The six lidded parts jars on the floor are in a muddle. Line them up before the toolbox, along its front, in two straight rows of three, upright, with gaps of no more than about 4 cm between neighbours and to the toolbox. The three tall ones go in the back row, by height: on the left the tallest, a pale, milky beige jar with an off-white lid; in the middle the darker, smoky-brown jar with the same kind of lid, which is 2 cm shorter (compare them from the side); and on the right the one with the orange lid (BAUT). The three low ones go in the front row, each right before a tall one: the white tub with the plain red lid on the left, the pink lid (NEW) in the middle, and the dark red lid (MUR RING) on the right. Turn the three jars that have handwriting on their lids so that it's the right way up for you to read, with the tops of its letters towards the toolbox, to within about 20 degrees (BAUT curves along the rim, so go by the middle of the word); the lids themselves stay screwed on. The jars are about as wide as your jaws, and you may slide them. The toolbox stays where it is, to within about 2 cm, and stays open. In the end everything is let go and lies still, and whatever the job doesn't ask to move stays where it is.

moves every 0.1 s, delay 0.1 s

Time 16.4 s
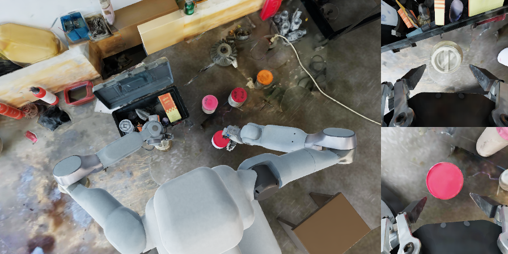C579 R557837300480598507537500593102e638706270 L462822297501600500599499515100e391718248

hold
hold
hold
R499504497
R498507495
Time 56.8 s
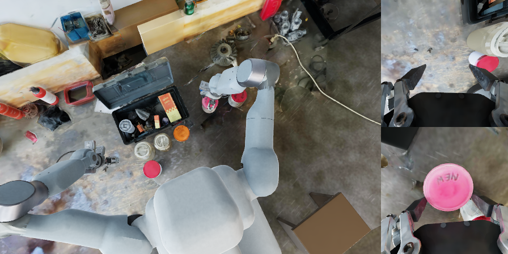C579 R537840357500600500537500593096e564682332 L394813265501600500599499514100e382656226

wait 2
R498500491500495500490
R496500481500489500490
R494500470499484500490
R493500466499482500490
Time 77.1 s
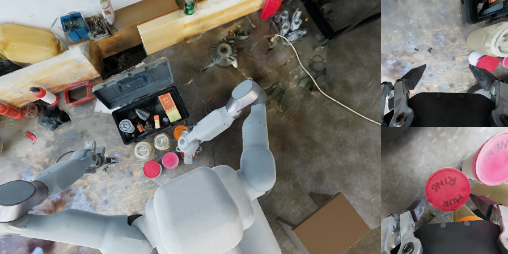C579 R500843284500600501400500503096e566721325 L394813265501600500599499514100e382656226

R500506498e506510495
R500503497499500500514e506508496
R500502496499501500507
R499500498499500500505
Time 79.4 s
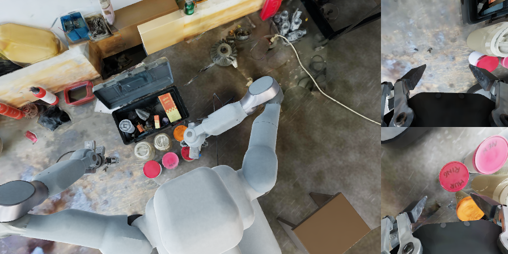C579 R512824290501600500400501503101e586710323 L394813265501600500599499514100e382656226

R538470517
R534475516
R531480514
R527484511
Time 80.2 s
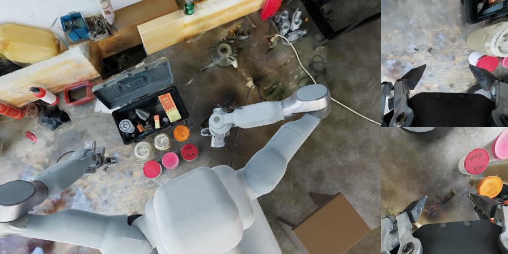C579 R537809301501600500400501503101e617695307 L394813265501600500599499514100e382656226

R509495504
R508496503
R508496504
R509496506
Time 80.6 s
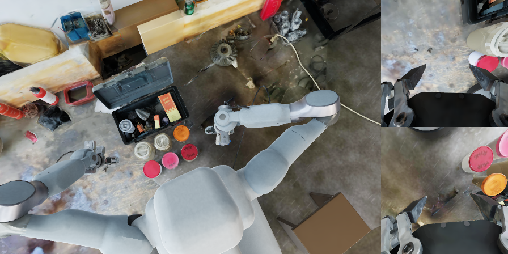C579 R541807303501600499400501503101e622694302 L394813265501600500599499514100e382656226

R507497505
R506497504
R505497504
R505497504
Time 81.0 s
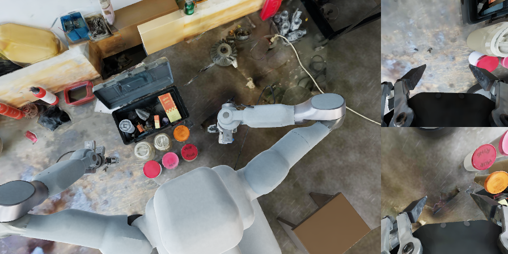C579 R544806304501600499400501503101e625693299 L394813265501600500599499514100e382656226

R505497504
R503498503
R501499501
R499499501
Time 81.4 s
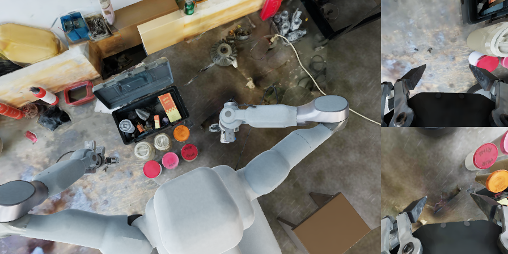C579 R545806305501600500400501503101e626693297 L394813265501600500599499514100e382656226

hold
hold
hold
hold
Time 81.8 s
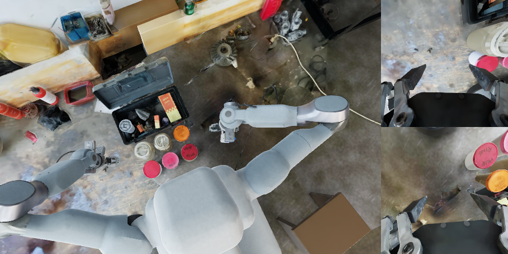C579 R545806305501600500400501503101e626693297 L394813265501600500599499514100e382656226

hold
hold
hold
hold
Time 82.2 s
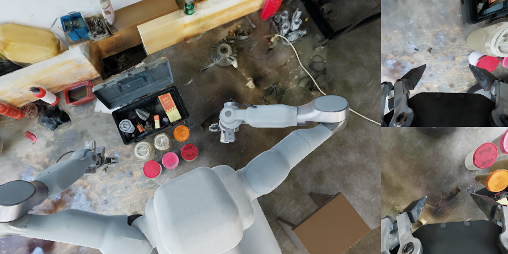C579 R545806305501600500400501503101e626693297 L394813265501600500599499514100e382656226

hold
hold
hold
hold
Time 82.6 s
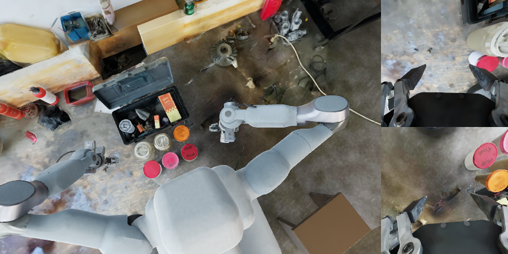C579 R545806305501600500400501503101e626693297 L394813265501600500599499514100e382656226

done
